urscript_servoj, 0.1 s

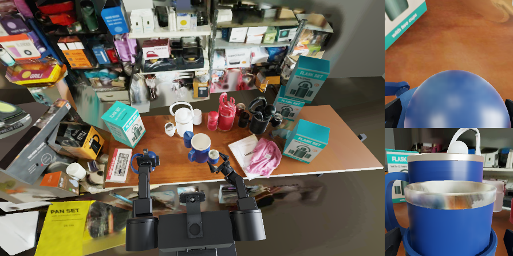R joints -11 15 7 -65 -5 38 -32, 492 -155 125, 76 61 23, 62 -78 -1, 99. L joints 17 -11 1 74 10 -6 -36, 557 278 83, 82 -3 -57, -3 -100 0, 99. Camera -149 -5 1415, 57 -1 -82, -7 -100 -3
servoj([-0.1996, 0.2538, 0.1173, -1.1262, -0.0835, 0.6554, -0.5612]) # right
rq_move(2) # right
servoj([0.2886, -0.1849, 0.0249, 1.2968, 0.1760, -0.1045, -0.6306]) # left
rq_move(2) # left

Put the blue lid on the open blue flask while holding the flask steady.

servoj([-0.1961, 0.2503, 0.1152, -1.1318, -0.0848, 0.6524, -0.5538]) # right
servoj([0.2865, -0.1818, 0.0225, 1.2988, 0.1747, -0.1039, -0.6308]) # left
